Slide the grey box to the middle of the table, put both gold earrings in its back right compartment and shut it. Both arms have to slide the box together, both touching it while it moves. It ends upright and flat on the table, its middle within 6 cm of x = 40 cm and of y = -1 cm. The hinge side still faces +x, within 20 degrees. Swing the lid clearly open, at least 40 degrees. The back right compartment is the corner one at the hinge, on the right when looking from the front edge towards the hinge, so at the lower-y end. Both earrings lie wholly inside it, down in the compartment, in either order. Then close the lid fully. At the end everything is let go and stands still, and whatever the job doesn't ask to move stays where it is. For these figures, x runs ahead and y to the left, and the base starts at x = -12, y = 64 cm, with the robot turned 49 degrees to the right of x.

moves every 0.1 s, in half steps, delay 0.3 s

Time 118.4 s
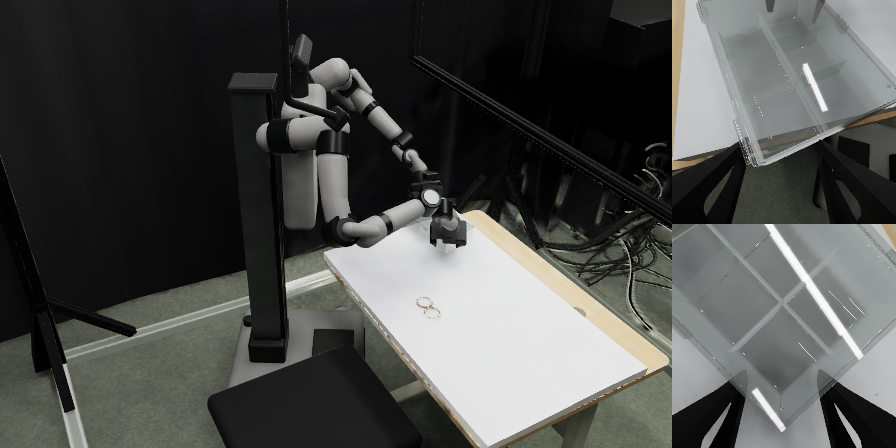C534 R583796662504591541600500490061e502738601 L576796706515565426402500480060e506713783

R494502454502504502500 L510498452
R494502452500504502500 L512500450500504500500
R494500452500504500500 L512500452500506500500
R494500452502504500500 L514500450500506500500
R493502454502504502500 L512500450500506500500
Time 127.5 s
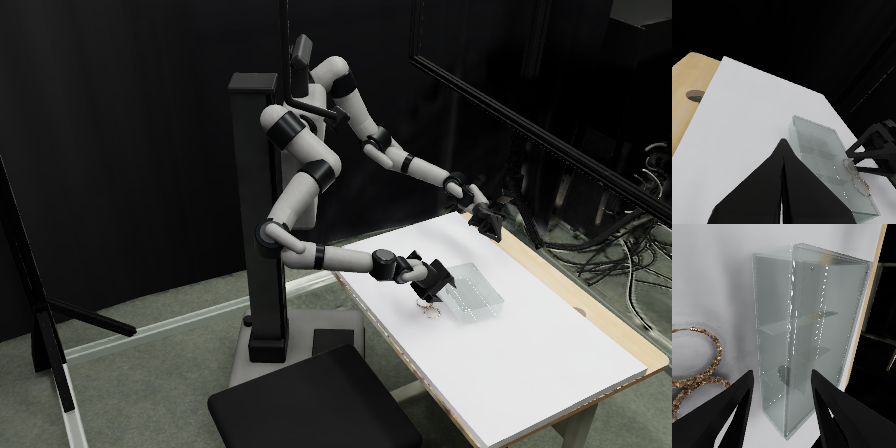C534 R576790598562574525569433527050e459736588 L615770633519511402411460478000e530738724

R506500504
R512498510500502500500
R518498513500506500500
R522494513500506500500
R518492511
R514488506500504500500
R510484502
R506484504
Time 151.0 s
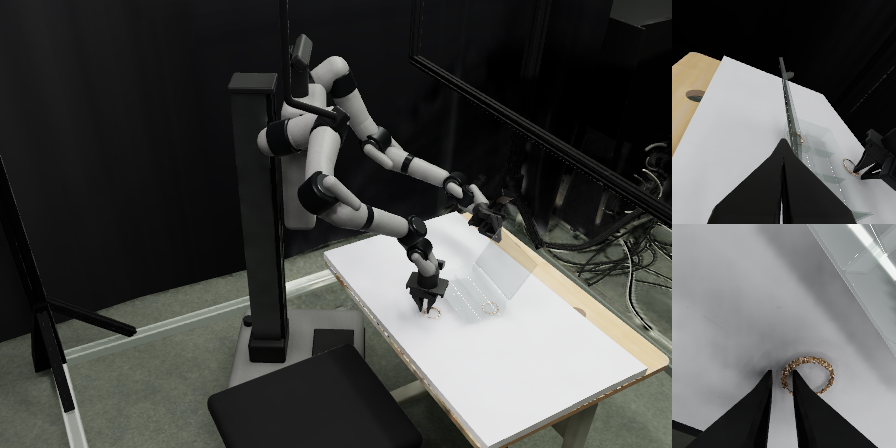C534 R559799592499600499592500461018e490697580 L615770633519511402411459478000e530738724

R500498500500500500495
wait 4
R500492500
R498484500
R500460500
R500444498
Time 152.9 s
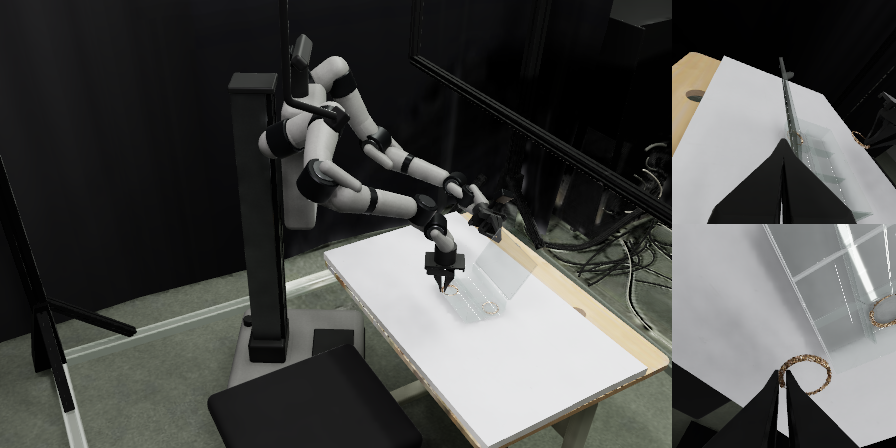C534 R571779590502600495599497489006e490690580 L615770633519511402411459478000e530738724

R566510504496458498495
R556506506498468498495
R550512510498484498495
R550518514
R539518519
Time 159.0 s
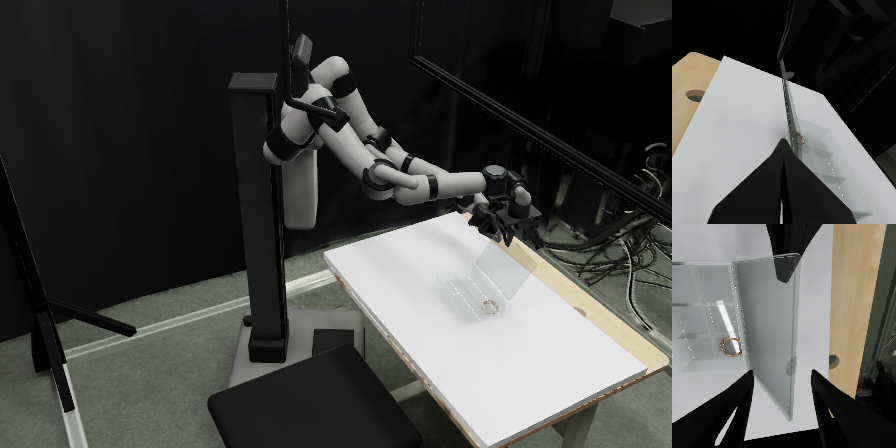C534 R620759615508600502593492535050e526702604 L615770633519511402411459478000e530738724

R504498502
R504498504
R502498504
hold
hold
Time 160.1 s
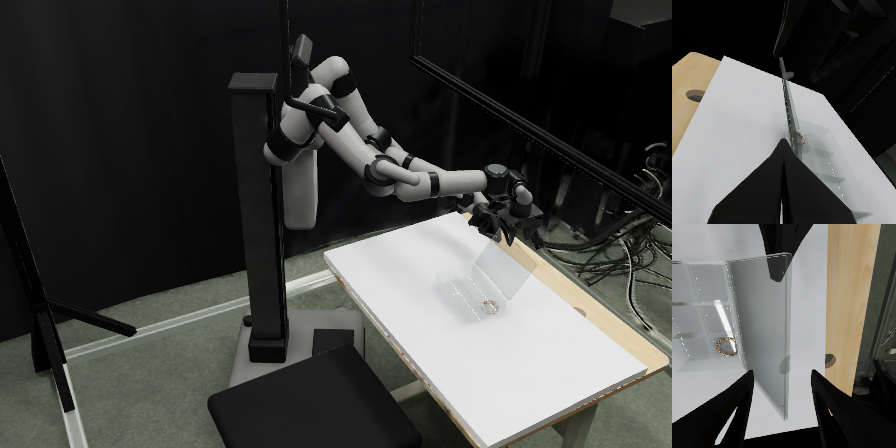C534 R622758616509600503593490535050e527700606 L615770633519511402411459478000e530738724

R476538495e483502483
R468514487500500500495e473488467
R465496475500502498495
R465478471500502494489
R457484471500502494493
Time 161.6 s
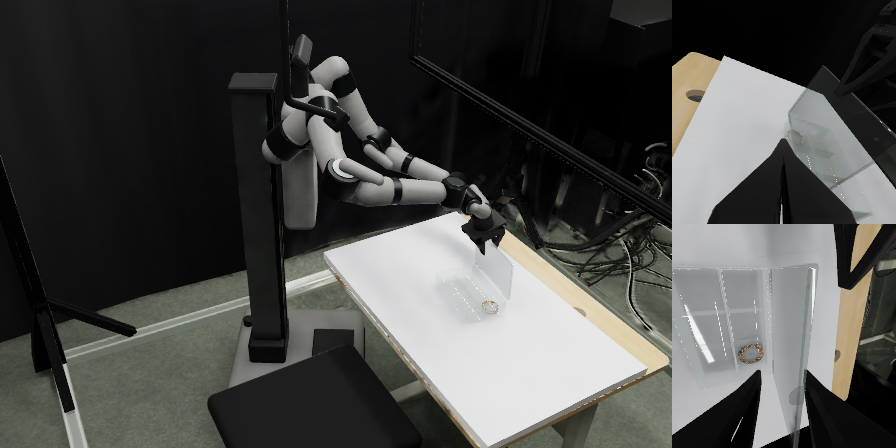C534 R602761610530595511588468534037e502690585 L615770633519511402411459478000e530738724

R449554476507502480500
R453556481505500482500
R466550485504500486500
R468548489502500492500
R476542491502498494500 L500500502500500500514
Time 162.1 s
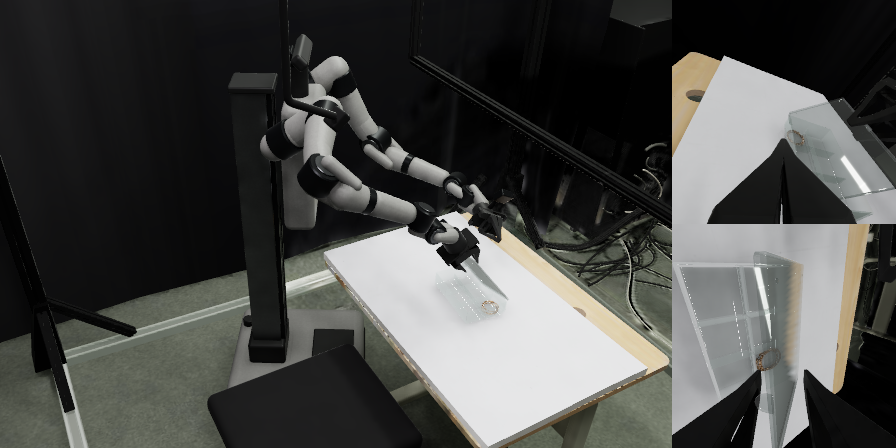C534 R589772604552583519578445528037e490686581 L615770633519511402411459478000e530738724

R478538489502500496500 L498498506500500500507
R478532487502500494500 L498498512500500500509
R478526491504500490500 L497500516
R476520489502500494500 L495502516500500502513
R474520489 L493502518500500502511
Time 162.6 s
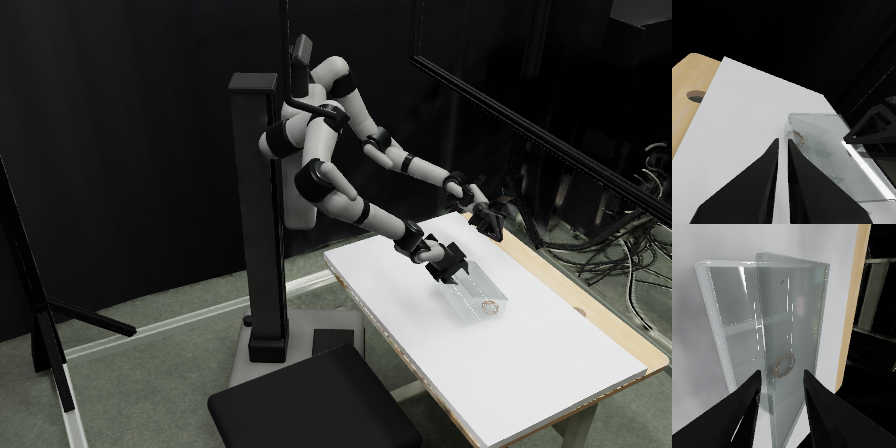C534 R584780603559577522573437526037e488689580 L616769634519511402411460478007e530738724

R478516489 L495500520500500500516
R482514491 L495500522502500500511
R476514491 L495500522502500502516
R474512489 L495498520500500502511
R466502487498500500507 L493498520500500502516
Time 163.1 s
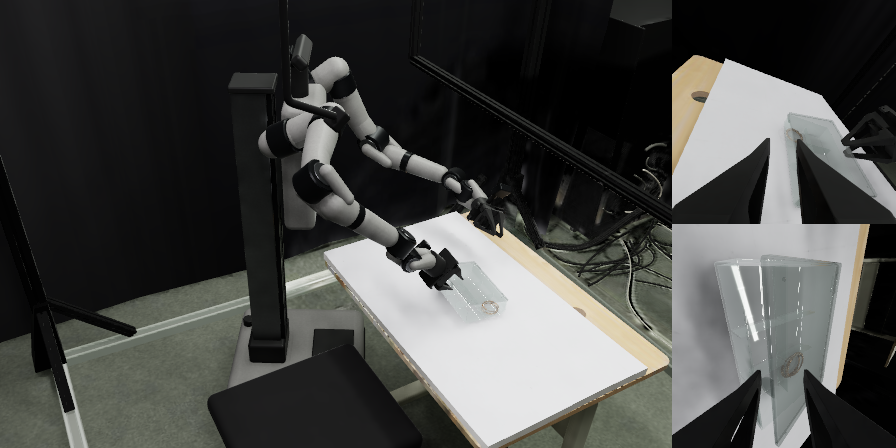C534 R581783601563574523570433525037e487689580 L615768638519510402411460478026e528740729

R462492485498498500507 L493500522502500500511
R458476485498498500517 L495502520502500500513
R459462481498500500514 L497502516500500502508
R470466487498500500513 L494502510500500502508
R482474489498500500506 L496500510500500500505
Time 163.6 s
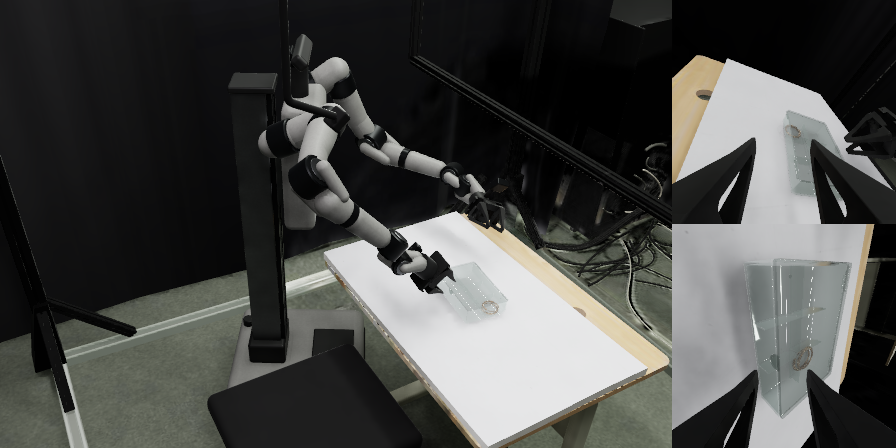C534 R575784599563574523570433525042e485687580 L614767642519510402411460479048e527741733

R488490496 L498500506
R492498500 L498502502
R496502502
R496500502
R496500502
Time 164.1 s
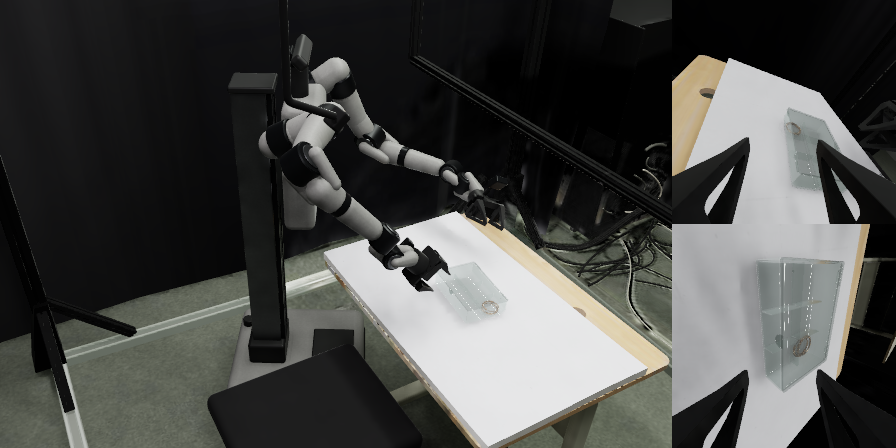C534 R569777596563574522570433526059e480678581 L613766645519511402411460478059e526741736

R496502502
R496502502
hold
hold
hold
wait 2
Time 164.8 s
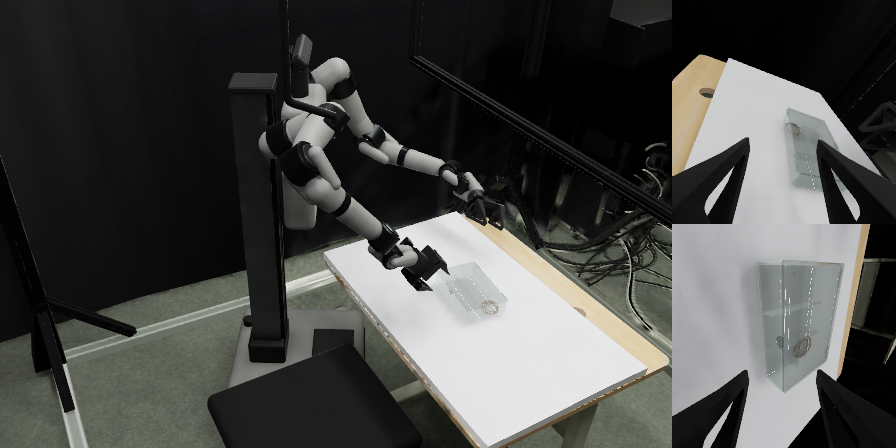C534 R569777596563575522570433526059e480678581 L613766645519511402411460478059e526741736

hold
hold
hold
hold
hold
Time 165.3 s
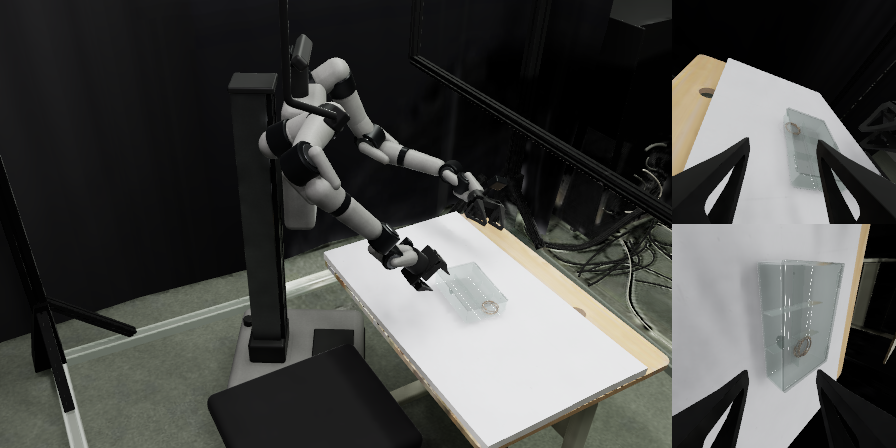C534 R569777596563575522570433526059e480678581 L613766645519511402411460478059e526741736

hold
hold
hold
hold
hold
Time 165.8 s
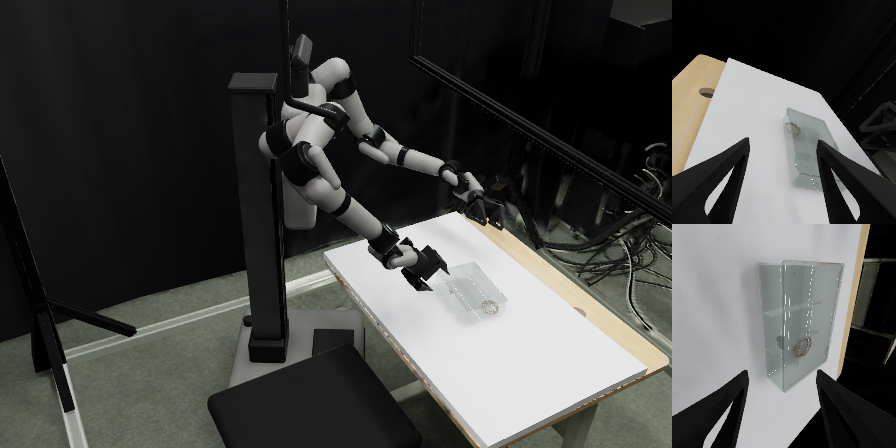C534 R569777596563575522570433526059e480678581 L613766645519511402411460478059e526741736

done
